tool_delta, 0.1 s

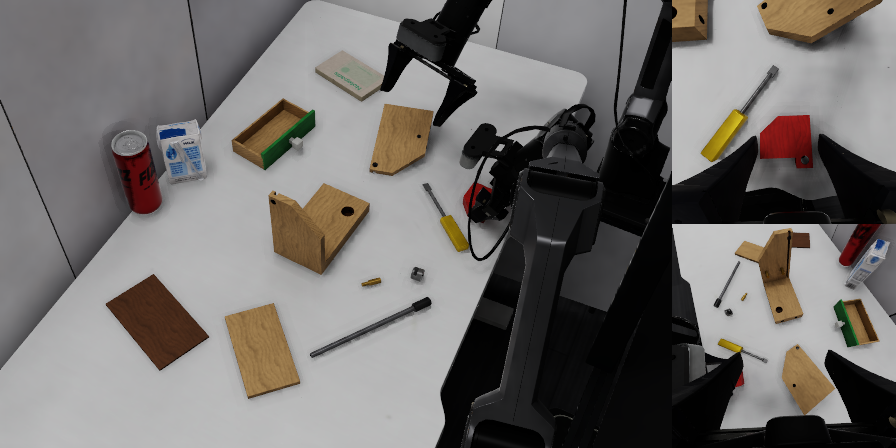R 117 862 969, -45 78 -44, -69 0 72, 100. L 243 1001 888, -37 90 25, 55 -1 84, 74. Camera 1023, 0 77 64, 100 0 0

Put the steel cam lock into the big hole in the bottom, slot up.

R500500500500500500496 L499499498501500500501
